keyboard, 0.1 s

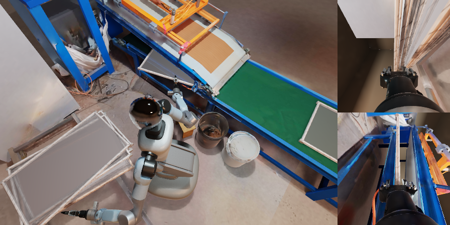R 72 1436 1319, -2 8 100, -1 -100 8, 56. L -780 1506 43, -100 1 6, 1 100 -1, 48. Camera 1947, 0 85 52, 100 0 0

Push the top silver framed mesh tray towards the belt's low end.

L> x1
